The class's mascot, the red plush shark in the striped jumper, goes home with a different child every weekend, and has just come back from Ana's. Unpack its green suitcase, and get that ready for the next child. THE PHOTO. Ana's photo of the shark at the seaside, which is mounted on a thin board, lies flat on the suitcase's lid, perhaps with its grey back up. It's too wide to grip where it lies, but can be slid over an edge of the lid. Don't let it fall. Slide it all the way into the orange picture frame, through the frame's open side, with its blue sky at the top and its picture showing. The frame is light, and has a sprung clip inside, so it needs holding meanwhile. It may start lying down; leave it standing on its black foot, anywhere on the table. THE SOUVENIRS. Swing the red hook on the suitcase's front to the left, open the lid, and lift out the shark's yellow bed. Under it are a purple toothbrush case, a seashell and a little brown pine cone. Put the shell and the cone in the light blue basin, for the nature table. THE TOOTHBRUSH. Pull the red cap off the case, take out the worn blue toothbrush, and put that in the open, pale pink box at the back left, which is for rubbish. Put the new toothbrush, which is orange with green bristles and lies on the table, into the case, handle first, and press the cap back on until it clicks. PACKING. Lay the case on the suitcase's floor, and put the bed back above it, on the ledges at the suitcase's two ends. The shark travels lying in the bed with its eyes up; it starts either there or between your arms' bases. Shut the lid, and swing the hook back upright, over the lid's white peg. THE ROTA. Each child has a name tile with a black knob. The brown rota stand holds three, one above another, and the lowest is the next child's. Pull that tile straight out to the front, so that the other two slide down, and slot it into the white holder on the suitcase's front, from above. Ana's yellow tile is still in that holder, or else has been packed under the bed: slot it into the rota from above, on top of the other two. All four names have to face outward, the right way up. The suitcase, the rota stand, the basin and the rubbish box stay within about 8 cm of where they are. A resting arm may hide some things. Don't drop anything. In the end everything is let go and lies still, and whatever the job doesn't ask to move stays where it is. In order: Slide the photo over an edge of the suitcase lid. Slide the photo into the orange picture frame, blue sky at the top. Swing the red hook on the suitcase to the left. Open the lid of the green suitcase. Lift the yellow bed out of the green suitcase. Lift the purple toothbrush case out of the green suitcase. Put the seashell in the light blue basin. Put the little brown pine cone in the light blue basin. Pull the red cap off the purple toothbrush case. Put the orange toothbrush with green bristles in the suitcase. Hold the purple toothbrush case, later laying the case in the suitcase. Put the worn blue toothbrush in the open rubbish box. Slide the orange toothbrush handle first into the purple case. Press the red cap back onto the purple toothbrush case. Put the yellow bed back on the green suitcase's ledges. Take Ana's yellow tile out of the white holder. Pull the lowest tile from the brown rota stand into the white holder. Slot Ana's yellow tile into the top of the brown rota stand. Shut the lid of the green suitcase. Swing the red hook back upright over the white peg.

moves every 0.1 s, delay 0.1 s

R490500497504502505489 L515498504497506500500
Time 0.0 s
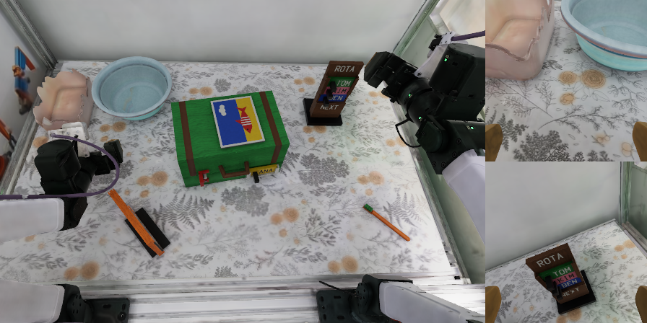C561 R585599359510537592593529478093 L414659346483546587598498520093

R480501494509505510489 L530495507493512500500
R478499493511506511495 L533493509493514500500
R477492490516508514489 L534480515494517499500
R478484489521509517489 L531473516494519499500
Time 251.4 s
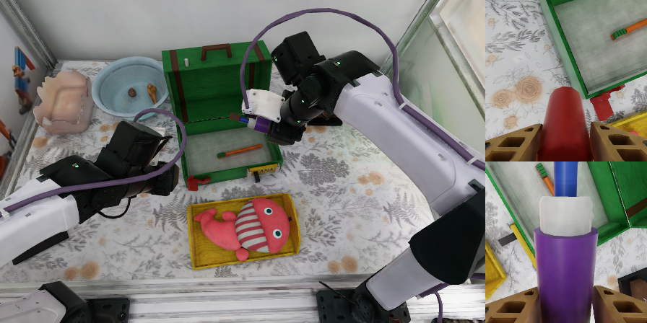C561 R528629342481594530519474595033 L464647321517586549598488486032

R498493512513472499490 L478514472472494505490
R498493512513472499490 L478514471472494505490
R498493512513472500490 L480513472473494504490
R498493512513472500490 L481512474474493504490
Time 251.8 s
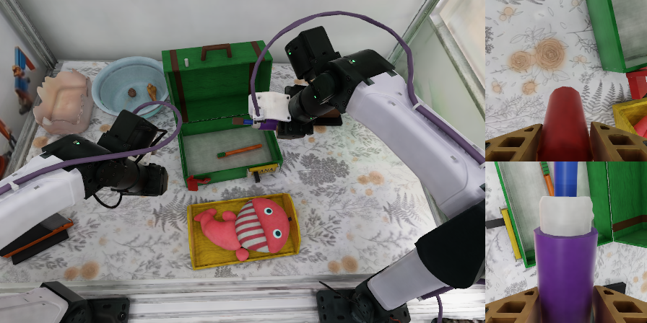C561 R530627345475591532494466594033 L457652316508596527600492496032

R498493511514472500490 L486515481478494502490
R497493510514472500490 L489518488482495501490
R497493509513475500490 L493521488487497500490
R496494509512479501490 L496518488491498499490
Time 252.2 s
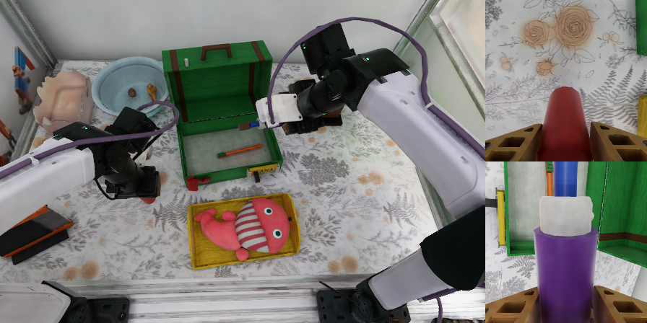C561 R532625347469589534471458586033 L452658313503599510600496504032

R495495508510483502490 L499516487493500498490
R494496507509486502490 L498518486493500498490
R494496507507488502490 L499517488494500499490
R494497506506491503490 L500512490495500498490
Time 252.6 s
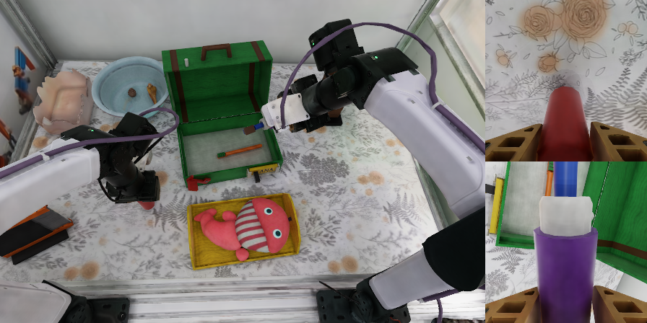C561 R532624348465587534458453578033 L451662312502600506600497505032

R497499507505493502490 L500508491496500499490
R499501508504495501490 L500506491496501499490
R501502508504495501490 L499507490496502500490
R502503509503495500490 L498508489496502500490
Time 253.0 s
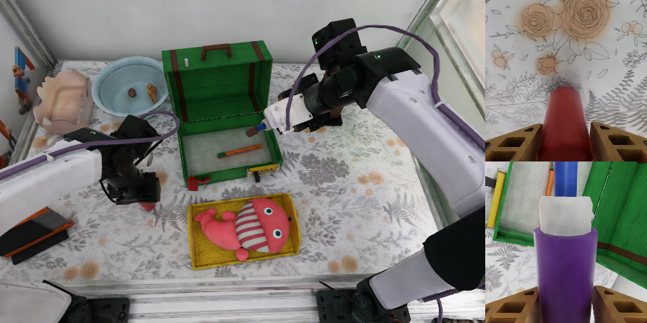C561 R533624348464587534453452574033 L451664312503600506600497505032

R501504508502496500490 L498508489496502500490
R498504507502497501490 L499506489496502500490
R496504506501497502490 L499505490496502500490
R495504506501498502490 L499504490496502500490
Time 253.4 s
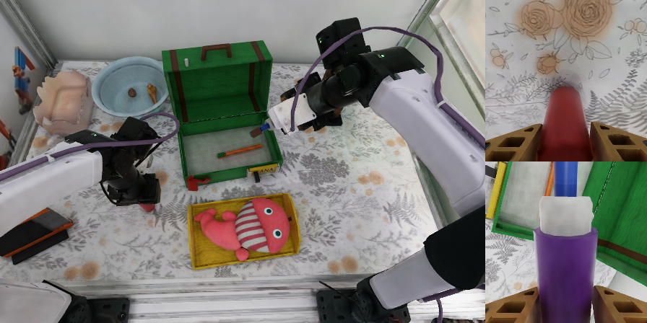C561 R535624349465587535450451572033 L451665312502600506600497505032

R495503506 L499504490496502500490
R495503506 L499504491496502500490
R495504506 L500502494497502500490
R496504506 L500501496
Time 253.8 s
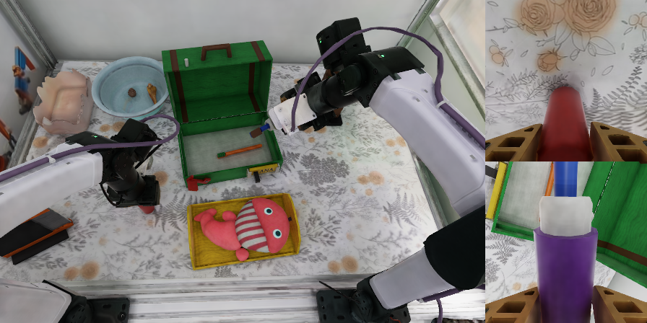C561 R534624349464587535450451571033 L450666311502600505600498505032

R497504505 L500501496
R499505504 L500500496
R499506502 L500500496
R500504501 L499500497
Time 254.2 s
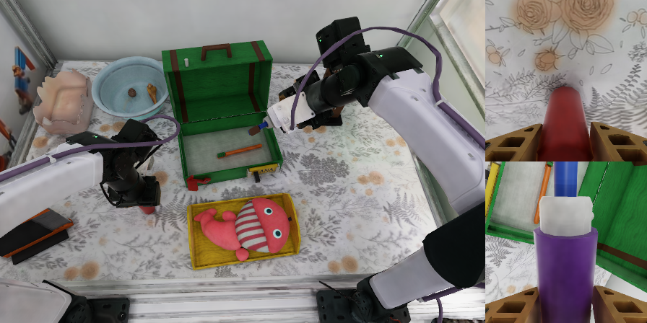C561 R533624350462586535450449570033 L451666310503600504600497503032

R500502499 L499500498
R501502499
R501502499
R500502499
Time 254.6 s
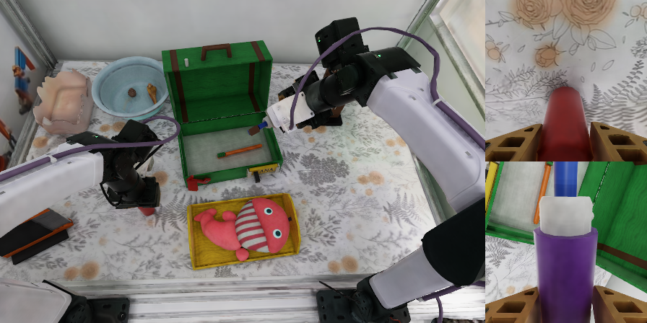C561 R533624351462586535450449570033 L451666309502600503600498503032

R501502499
R501502499
R500502499
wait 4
L500499501501499500518
L500499501501499500518
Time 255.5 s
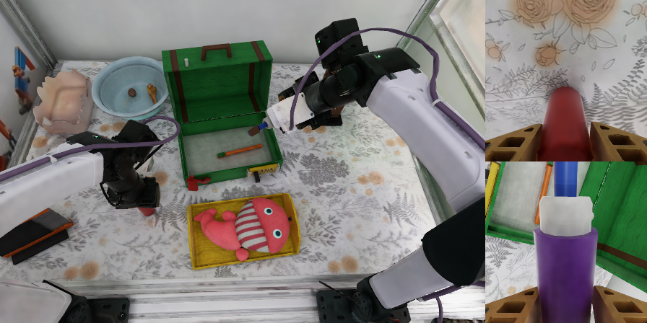C561 R533625350462586535450449571033 L451666309502600502600498503032

L500499501501499500516
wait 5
L501494503502500499500
L501489504503500499500
L501475500501501498500
L502461495499502498500
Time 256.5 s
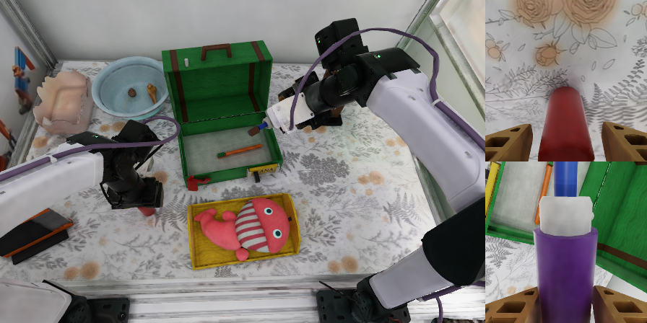C561 R533625350462586535450449571033 L450666309502600502600498504049

L512451503504503493500
L521450508508505488500
L530455512511507483500
L538458515513510480500
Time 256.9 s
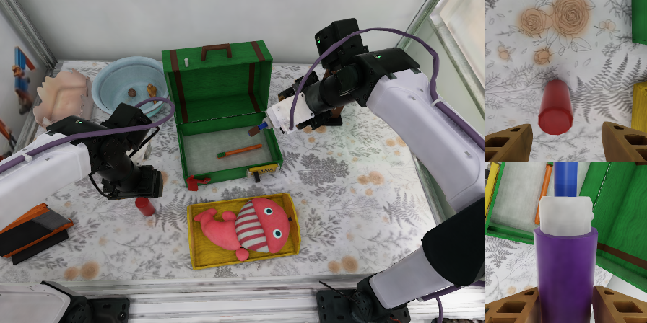C561 R533625350462586535450449571033 L453653312508599508600491503049

L543461516515512478493
L546462518517513476493
L547463520518514475493
L548463522519514474500
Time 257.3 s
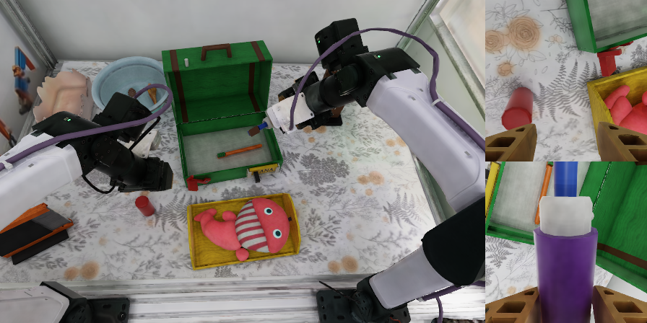C561 R533625350462586535450449571033 L463646314526596515597475494042

L549465523519514474495
L550466522519515474500
L550466522520515474500
L550467522520515474500
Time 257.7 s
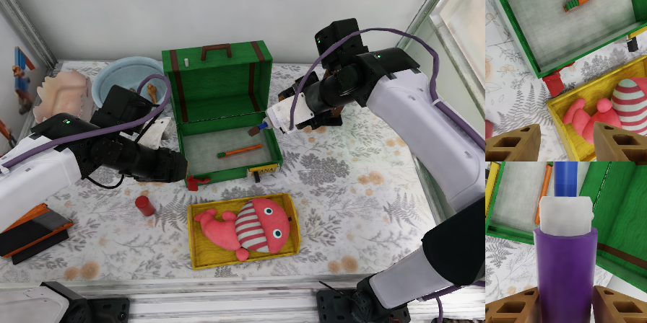C561 R533625350462586535450449571033 L474640319546586522588458481037

L550464522520515474500
L550461522520515474500
L551459523520515473500
L551457524520515473500
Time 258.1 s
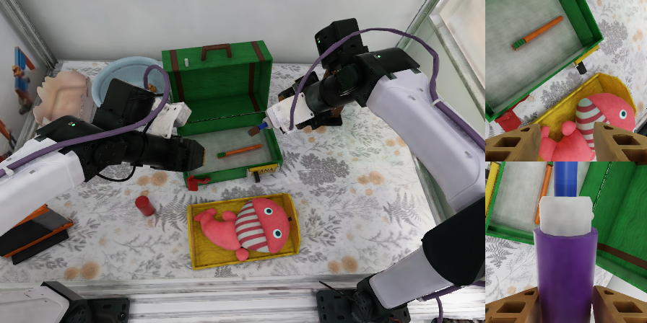C561 R533625350462586535450449571033 L486632324565571528575444465037

L551455524520516473500
L551452523520516473500
L542459520518513478500
L533465516516510483500
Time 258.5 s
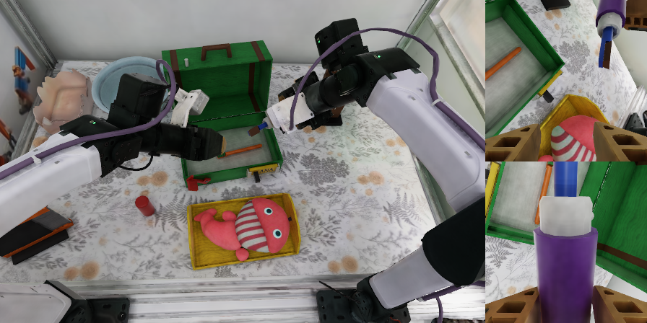C561 R533625350462586535450449571033 L498627330580554526559436451037

L524472512513508487500
L520477511511507489500
L518480511510506490500
L518482511510506491500
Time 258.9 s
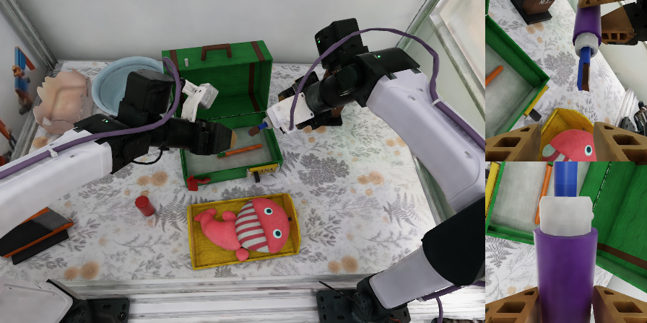C561 R533625350462586535450449571033 L502625332585547524552434445037

L516481510510505492500
L514480508509505492500
L512478506509504493500
L511478506509504493500
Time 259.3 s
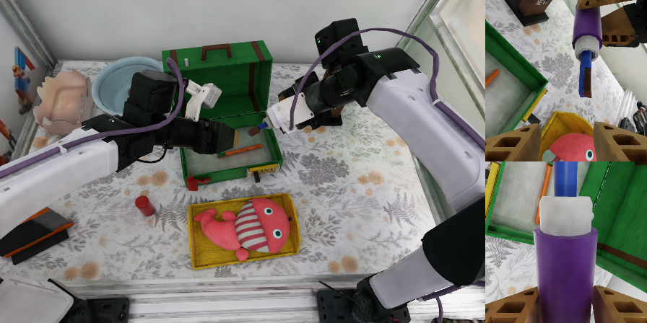C561 R533625350462586535450449571033 L504626333586545523550434443037

L511479507509504493500
L511480506509504493500
L509482506508503494500
L506488504506502496500
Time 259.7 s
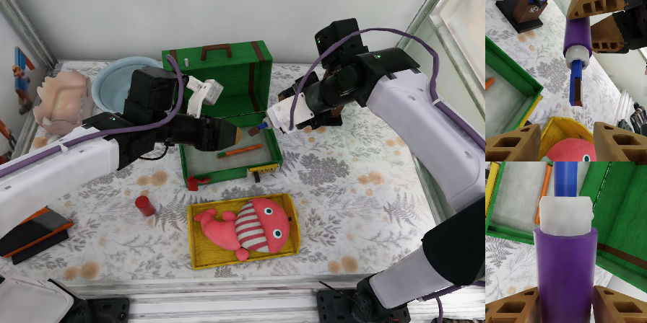C561 R533625350462586535450449571033 L506623334588541523546434440037

L503493503504501498500
L501498502
hold
hold
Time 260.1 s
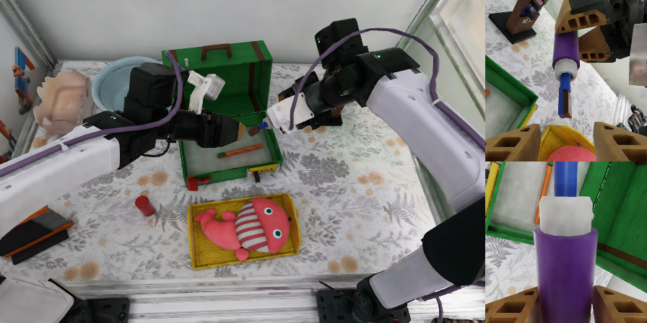C561 R533625350462586535450449571033 L507620335590538523543436437037

hold
hold
hold
L508505504500498501500
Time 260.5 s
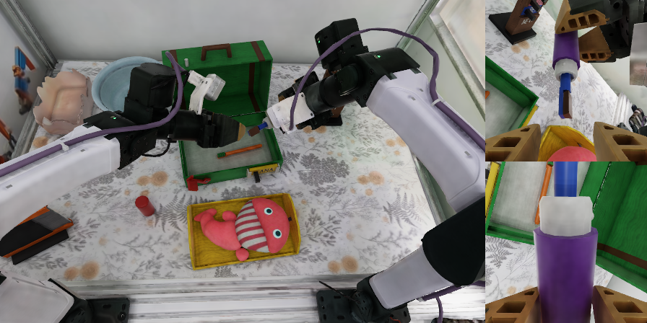C561 R533625350463586535450449571033 L507620335590538523543436436037

L515508509501497500500
L518510512501495500500
L515509514501493500500
L511504513501494500500
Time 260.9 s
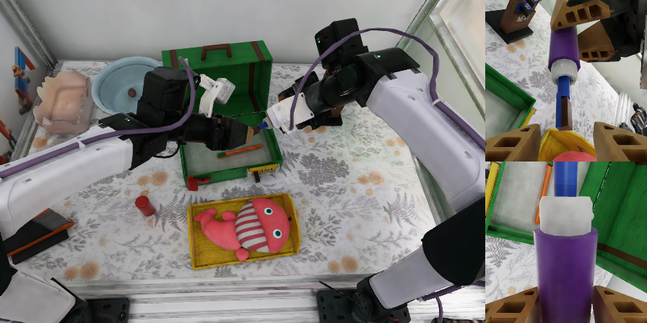C561 R533625350463586535450450571033 L512623335590538522542437435037

L509501510500495500500
L507500508500496500500
L506502506499497500500
L506504505498497500500
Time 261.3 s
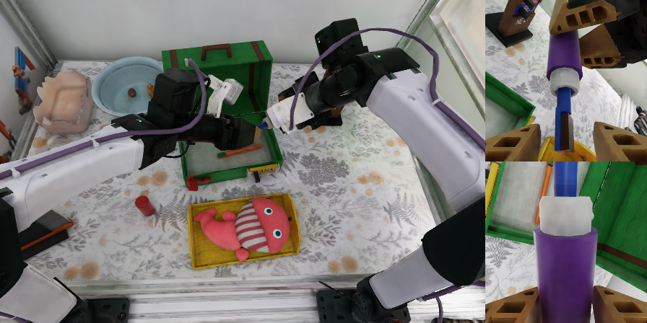C561 R533625350463586535450450571033 L515624336590537523542438434037

L506505504498497500500
L506504504498498500500
L503502504498497500500
L501501505498497500500
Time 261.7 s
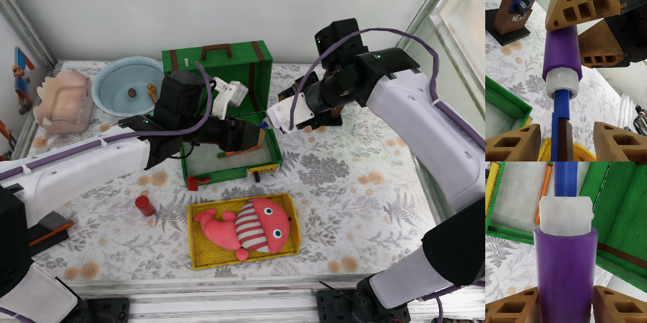C561 R533625350463586535450450571033 L518626336590538521541437434037

L499500505498496500500
L499500505498496500500
L499500504498496500500
L499500504499496500500
L499501504499497500500
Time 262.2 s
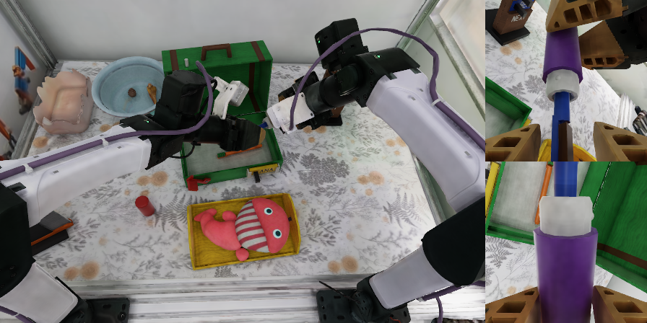C561 R533625350463586535450450571033 L518626337590537521542436435037

L499501503
L499501502
hold
hold
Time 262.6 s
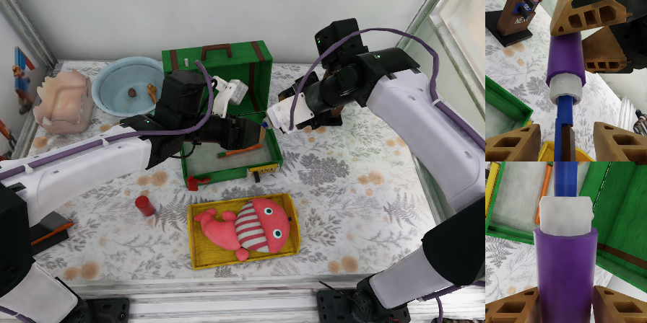C561 R533625350463586535450450571033 L518625337590537523543436436037

hold
hold
L500501500500500500463
L500501500500500501463
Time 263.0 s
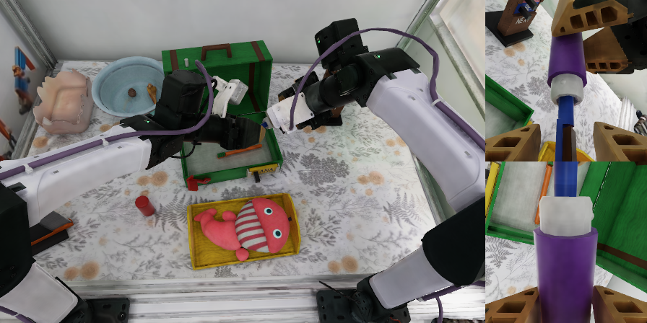C561 R533625350463586535450450571033 L518625337590538523543436437025

L500501500500500500486
L500501500500500500489
L500501500500500501489
L500501500500500501489
L489502490500502501490
L478502479500504501490
L469503471500505501490
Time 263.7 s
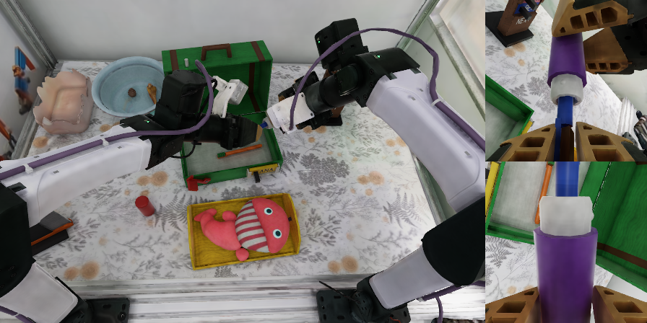C561 R533625350463586535450450571033 L517626337590537524543436437011

L462505462498506502490
R500497500 L460505461497506502490
R500497501 L468506465496505502490
R500496501 L470506466496505501490
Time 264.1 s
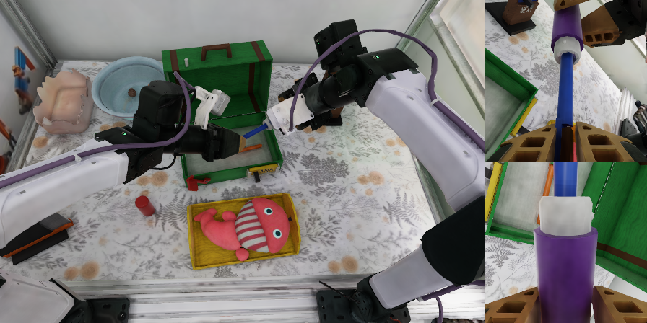C561 R534625350463586534450450571033 L508627330589538523544437436011

R500497500 L473506468496505501490
R500497501 L474506468496506501490
R499497501 L477506470495506501490
R500497501 L480503475496504500490
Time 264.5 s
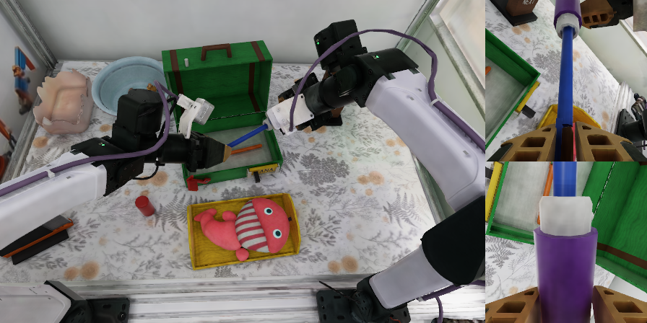C561 R534625350463586534450451571033 L501627325589539522544437436010

R500497501 L482502478497503500490
R500497501 L484498482499502499490
R499497501 L486495484
R499497501 L486495485500501498490
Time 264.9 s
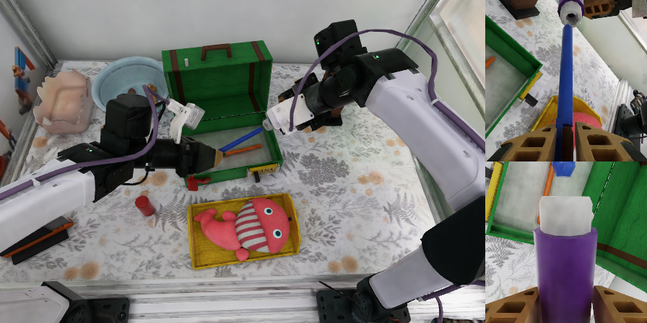C561 R534625350463586534450451571033 L497627323589540523544436437010

R500497501 L486496485
R500497501 L487497485500501498490
R499497501 L490497486
R500497501 L493499486
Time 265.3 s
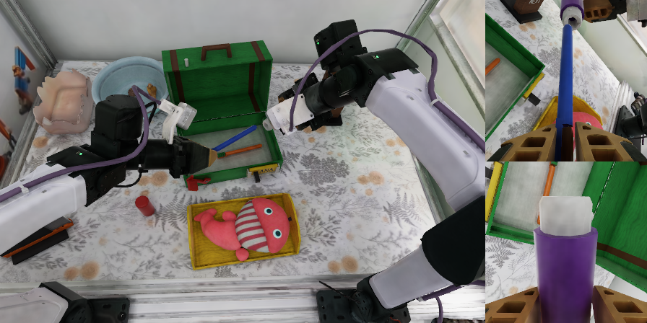C561 R534625350463586534450451571033 L494626322589539525545437437010

R500497501 L495498488499503499490
R499497501 L495498488499503499490
R500497501 L495498488499503499490
R499497501 L495498488499503499490
R500497501 L496499489
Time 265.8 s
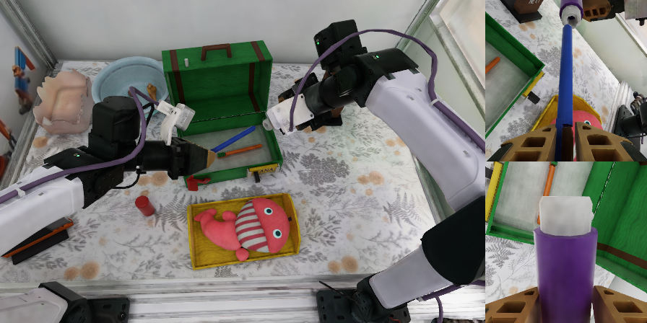C561 R534625350463586534450451571033 L493626322589538525545437437010

R500497500 L498501491
R499497500 L499503495
R500497500 L499503498
R500498500
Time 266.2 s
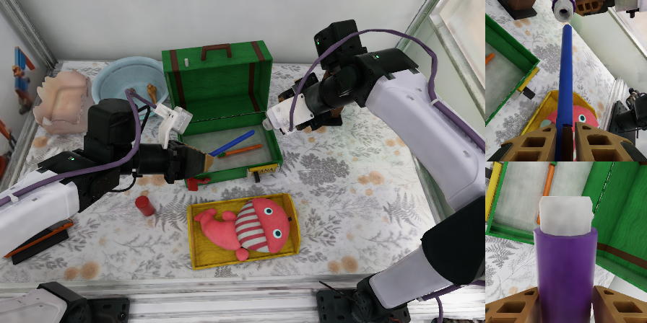C561 R534625350463586534450450571033 L493626319590538523543436436010

R500498500
hold
hold
hold
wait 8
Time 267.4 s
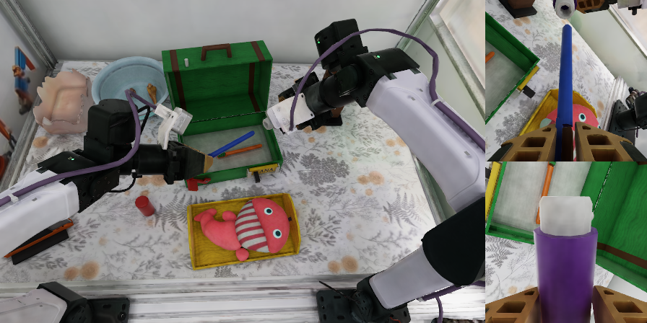C561 R534625350463586535450450571033 L493626319590538522543436437010

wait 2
L487503508500496503490
L475506516500492507490
L465509521500489510490
L471506517500491509490
L469502517501490510490
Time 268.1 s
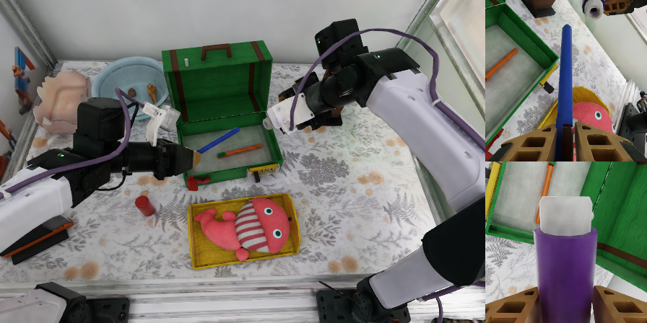C561 R534625350463586535450450571033 L485629323586543528551437442010

L466499518501489510490
L460497521502487512490
L469496517502490510490
L469497515501490511490
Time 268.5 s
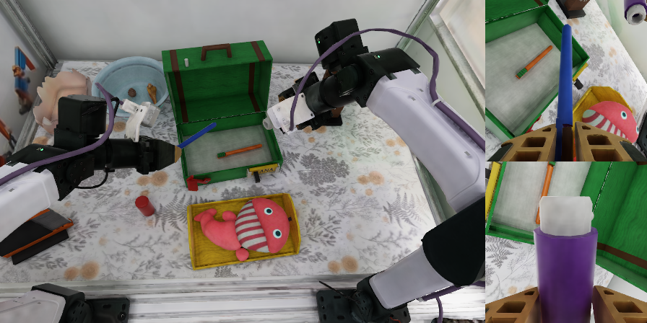C561 R534625350463586535450450571033 L473632328578551537563441450010

L465498514500489511490
L457499517500487513490
L469496513501490510490
L469496513500491511490
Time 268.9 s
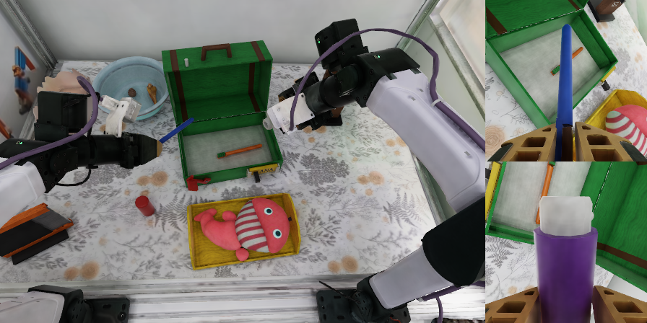C561 R534625350463586535450450571033 L462634331568559544574446459010

L466496514499490512490
L457496518499487513490
L467498515499490511490
L468501516497491511490
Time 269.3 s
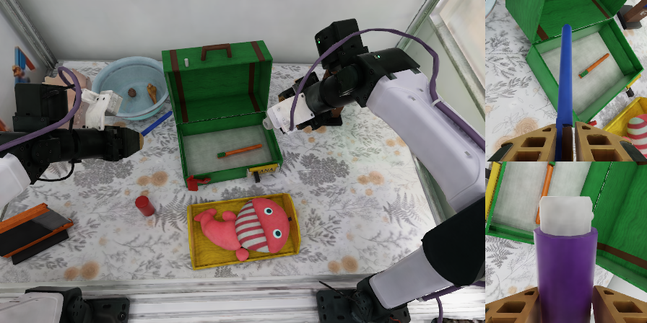C561 R534625350463586535450450571033 L451633335557564551582453467010

L466502519496490512490
L458501525496488514490
L467502519497491512490
L468503520496492511490
